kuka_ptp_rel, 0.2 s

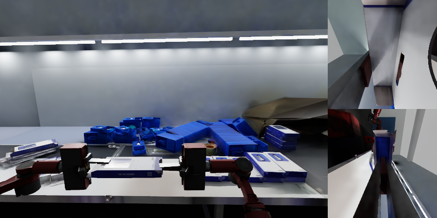R joints 153 -98 -84 -59 80 91 -148, 580 1 159, 0 100 0, 0 0 100, 0. L joints -143 -51 148 -80 29 -57 -1, 591 207 161, 1 -100 0, 0 0 -100, 28. Torso joints 264. Base. Camera 70 0 463, 98 -1 -18, -1 -100 -1

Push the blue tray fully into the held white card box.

R: PTP_REL {A1 0.00, A2 -0.24, A3 -0.12, A4 0.17, A5 -0.14, A6 -0.27, A7 -0.03}
L: GRIP(24.2)
